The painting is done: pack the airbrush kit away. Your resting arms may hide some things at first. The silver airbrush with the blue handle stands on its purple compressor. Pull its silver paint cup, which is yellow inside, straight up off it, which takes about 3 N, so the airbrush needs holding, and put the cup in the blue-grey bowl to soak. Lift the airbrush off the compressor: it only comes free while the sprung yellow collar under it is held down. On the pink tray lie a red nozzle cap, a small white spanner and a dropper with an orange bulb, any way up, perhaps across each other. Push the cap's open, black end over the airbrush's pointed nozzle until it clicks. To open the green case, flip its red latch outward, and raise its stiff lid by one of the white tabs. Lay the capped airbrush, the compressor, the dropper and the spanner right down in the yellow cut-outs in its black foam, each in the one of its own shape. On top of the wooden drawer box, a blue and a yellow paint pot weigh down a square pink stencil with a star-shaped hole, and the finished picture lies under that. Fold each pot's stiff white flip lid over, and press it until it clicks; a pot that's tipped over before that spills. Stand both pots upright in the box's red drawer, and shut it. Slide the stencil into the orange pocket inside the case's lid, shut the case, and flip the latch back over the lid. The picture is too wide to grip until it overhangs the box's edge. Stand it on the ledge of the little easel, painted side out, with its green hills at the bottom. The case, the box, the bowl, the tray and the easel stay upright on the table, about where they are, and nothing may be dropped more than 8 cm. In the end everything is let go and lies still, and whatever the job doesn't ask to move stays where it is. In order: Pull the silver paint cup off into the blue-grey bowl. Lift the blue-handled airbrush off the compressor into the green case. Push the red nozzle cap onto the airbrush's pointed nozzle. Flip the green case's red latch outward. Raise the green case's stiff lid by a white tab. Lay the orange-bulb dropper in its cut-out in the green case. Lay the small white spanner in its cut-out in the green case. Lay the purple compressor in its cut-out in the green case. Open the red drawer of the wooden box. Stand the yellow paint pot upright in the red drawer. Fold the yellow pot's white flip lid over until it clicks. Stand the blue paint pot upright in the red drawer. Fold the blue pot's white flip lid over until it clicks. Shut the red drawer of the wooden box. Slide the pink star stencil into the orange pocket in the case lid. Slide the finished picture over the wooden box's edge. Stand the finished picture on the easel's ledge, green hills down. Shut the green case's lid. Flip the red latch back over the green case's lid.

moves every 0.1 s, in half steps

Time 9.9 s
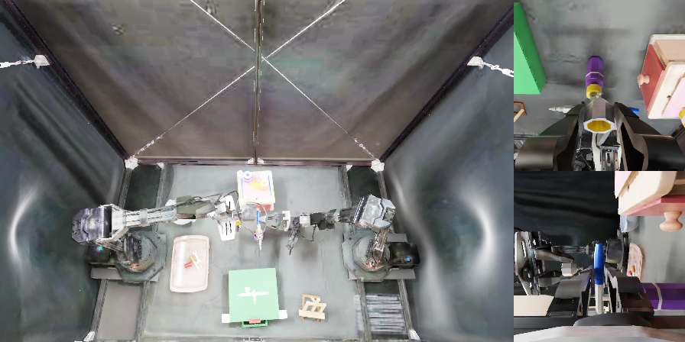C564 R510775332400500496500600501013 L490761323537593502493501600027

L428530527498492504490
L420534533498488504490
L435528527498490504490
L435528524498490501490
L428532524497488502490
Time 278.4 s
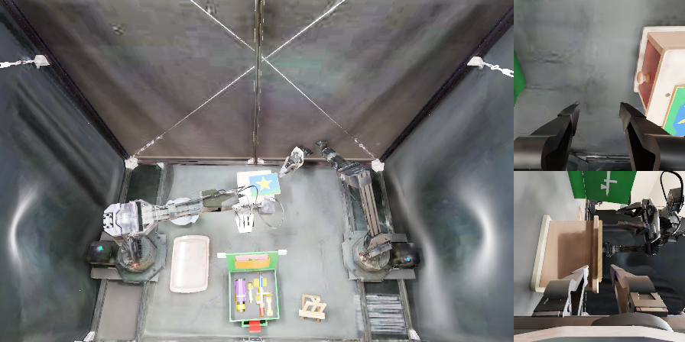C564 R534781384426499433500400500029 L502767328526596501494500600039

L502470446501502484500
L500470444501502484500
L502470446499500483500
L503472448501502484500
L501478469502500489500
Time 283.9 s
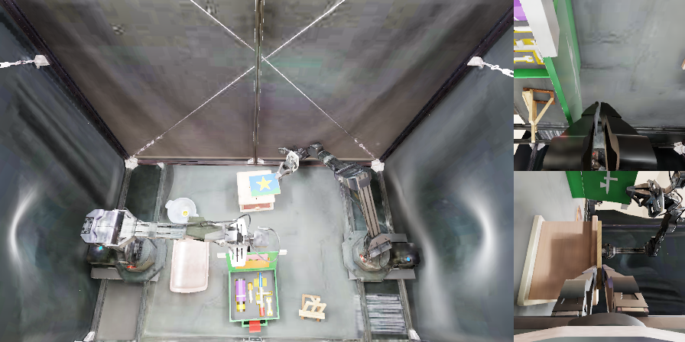C564 R529781379426499433500400501006 L503759300541591499498502600000

L509484436
L511486442
L511492422
L509498416
L510498427
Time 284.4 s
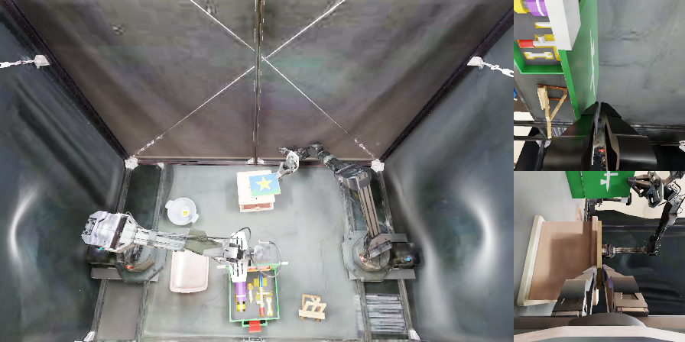C564 R529781379426499433500400501006 L504757288542591499497502600000

L509506423
L510510420
L508512431
L508520428
L509526426
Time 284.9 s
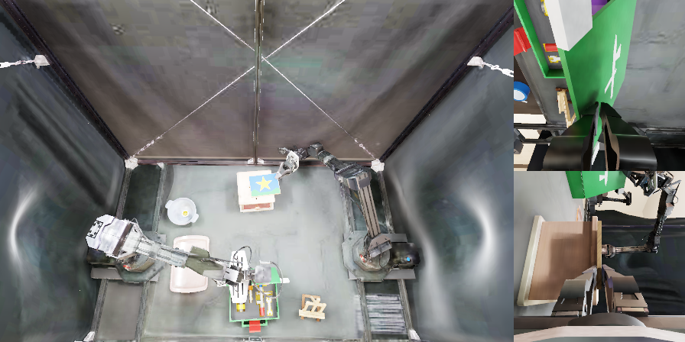C564 R529781379426499433500400501006 L504760274542591499497503600000

L509524436
L508530434503504500500
L509540433
L509534443
L507542447
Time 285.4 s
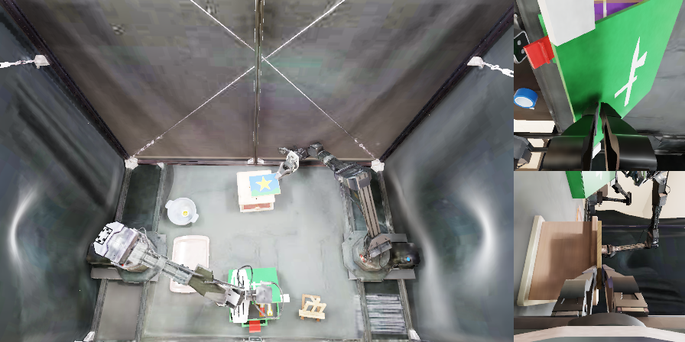C564 R529781379426499433500400501006 L505768261541591499498502600000

L510550447
L509546456
L503554458
L503566460
L501556472
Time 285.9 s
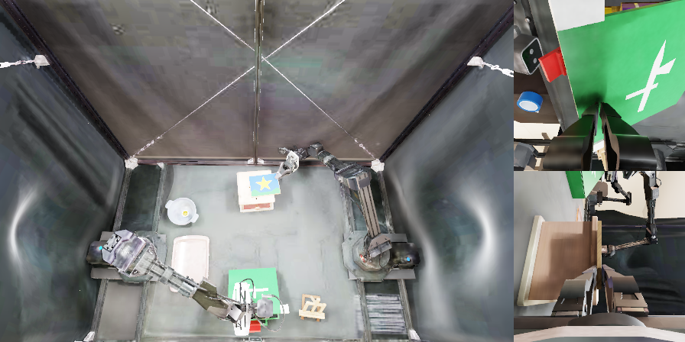C564 R529781379426499433500400501006 L506779252542591499498502600000

L499556478
L499554483
L500544487
L499540488
L498540491
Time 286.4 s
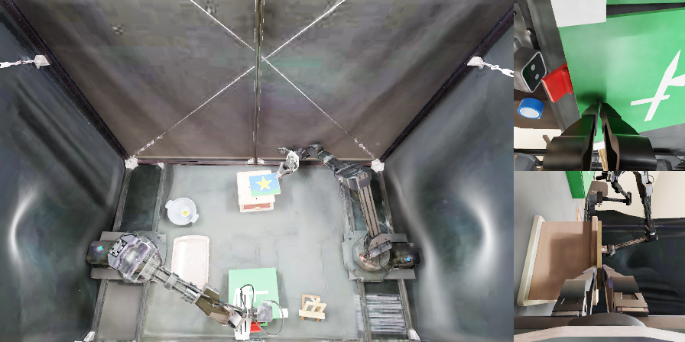C564 R529781379426499433500400501006 L507787249542591499498502600000

L498538494
L496534495
L498530497
L496528498
L497518500
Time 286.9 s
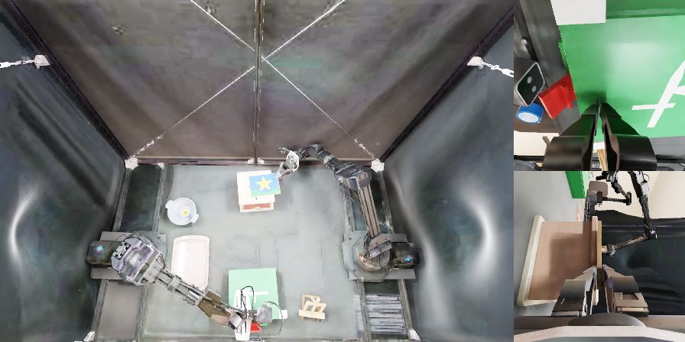C564 R529781379426499433500400501006 L507793248542591499498502600000

L496520498
L498520497
L499524498
L496522498
L496516498
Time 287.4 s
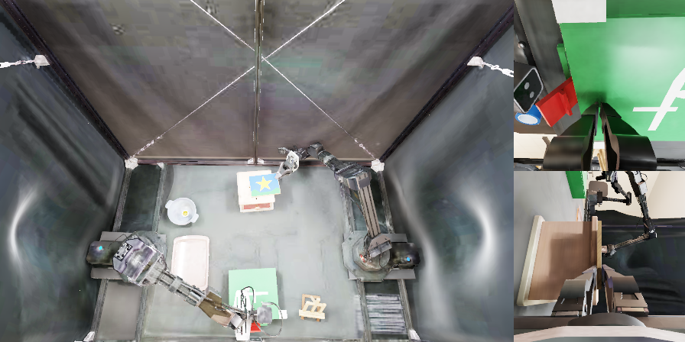C564 R529781379426499433500400501006 L507795248542591499498502600000

L496512498
L496512501
L496512501
L496512501
L496512501
L494512499
L494512499
L496482495501498502500
L497452492
L498434461500494503500
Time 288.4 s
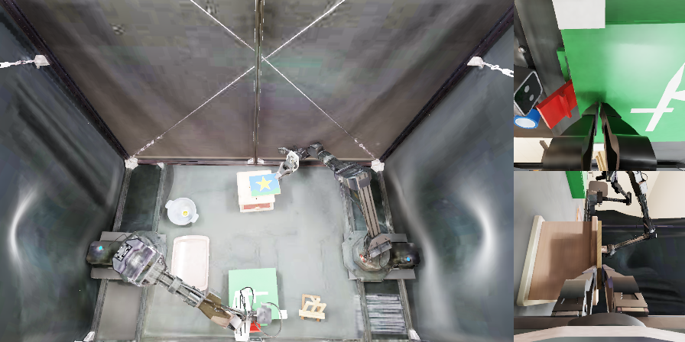C564 R529781379426499433500400501006 L506793248540592501497500600000

L508422431498492497500
L511440412496492495500
L507466407498494497500
L510482427
L510506447
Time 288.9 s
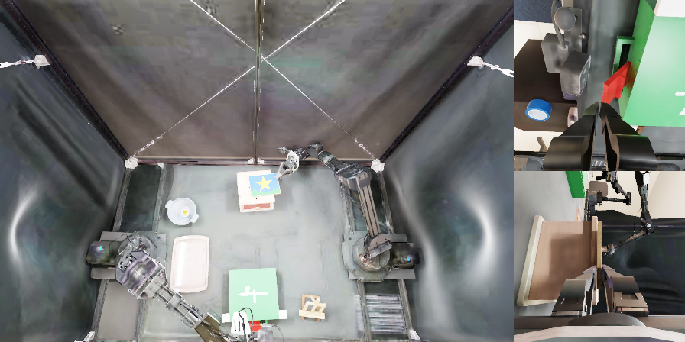C564 R529781379426499433500400501006 L506787231540592502492502600000

L511528462
L510542480
L510548493
L507530512
L503518530
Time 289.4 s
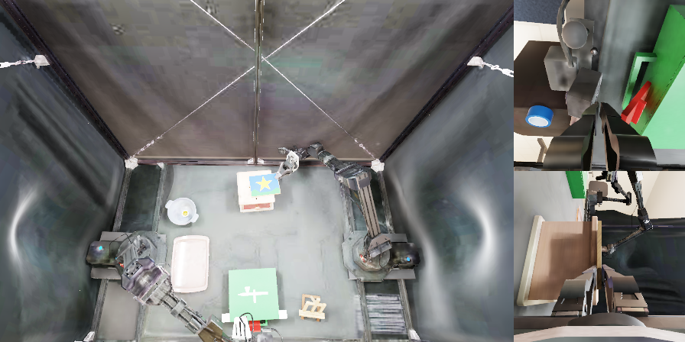C564 R529781379426499433500400501006 L507796228541591501492502600000

L502496536
L506476541
L511468534
L513466540
L514464545
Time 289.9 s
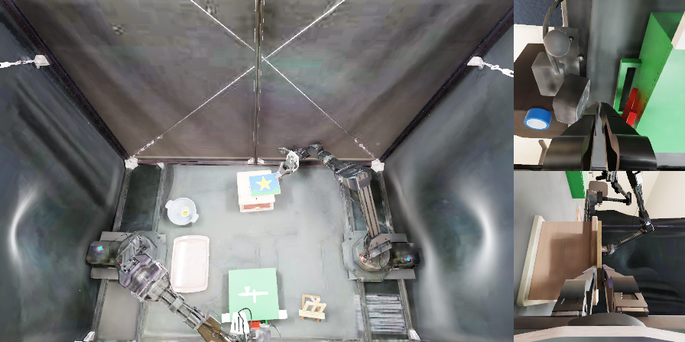C564 R529781379426499433500400501006 L505797233540592501493502600000

L513460550
L512460552
L512466539
L511472524
L510478520
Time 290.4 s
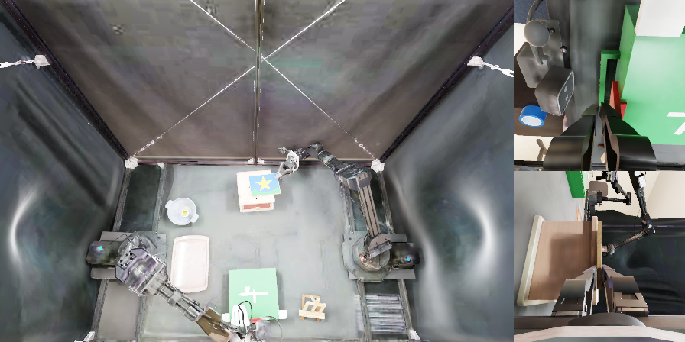C564 R529781379426499433500400501006 L505794237540592501493502600000

L512478519
L512476519
L512478519
L511482517
L509490516
L507496512
